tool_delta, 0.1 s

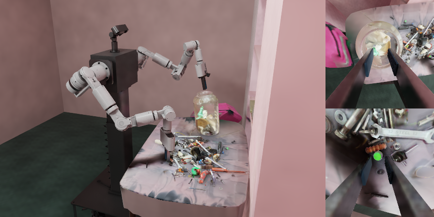R 28 896 1556, 0 100 0, 33 0 -95, 27. L 309 577 2026, 21 97 -15, -36 -7 -93, 30. Camera 919, 0 34 94, 100 0 0

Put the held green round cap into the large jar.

R500500502500500500501 L500500500500500500498
